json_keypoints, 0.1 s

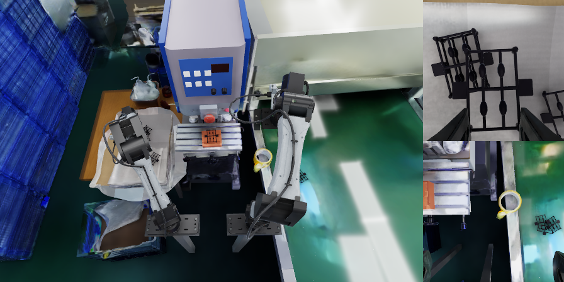R 273 -206 477, 46 0 -89, -1 -100 0, 98. L 380 390 136, -1 31 -95, 100 -2 -1, 40. Camera -180 -4 1106, 52 1 -85, -1 -100 -1
{"right": {"points": [218.7, -206.0, 584.1, 273.9, -147.2, 477.4, 272.8, -265.4, 477.2]}, "left": {"points": [380.4, 353.2, 250.5, 409.9, 389.6, 136.1, 349.6, 390.8, 136.7]}}

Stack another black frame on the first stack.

{"right": {"points": [218.7, -205.9, 584.1, 273.8, -147.1, 477.4, 272.8, -265.3, 477.1]}, "left": {"points": [362.5, 349.4, 253.2, 383.7, 413.8, 151.1, 334.5, 406.4, 148.4]}}
